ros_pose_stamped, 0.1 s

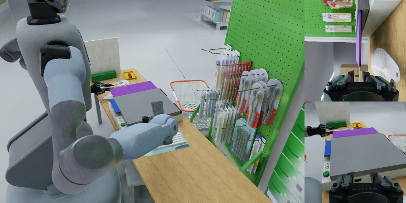R 339 -133 581, 22 84 -50, 97 -26 -1, 39. L 309 357 513, 98 -18 -2, -2 0 -100, 20. Camera -36 -909 1229, 38 75 -54, 89 -45 0
right_pose: {position: {x: 0.3387, y: -0.1333, z: 0.5805}, orientation: {x: -0.688, y: -0.526, z: -0.395, w: 0.306}}
right_gripper: {position: 0.0389}
left_pose: {position: {x: 0.3089, y: 0.3572, z: 0.5126}, orientation: {x: -0.458, y: 0.546, z: -0.539, w: 0.448}}
left_gripper: {position: 0.0199}

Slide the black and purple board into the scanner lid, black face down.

right_pose: {position: {x: 0.3389, y: -0.1334, z: 0.5808}, orientation: {x: -0.688, y: -0.526, z: -0.395, w: 0.306}}
right_gripper: {position: 0.0401}
left_pose: {position: {x: 0.3224, y: 0.3679, z: 0.5122}, orientation: {x: -0.421, y: 0.593, z: -0.559, w: 0.398}}
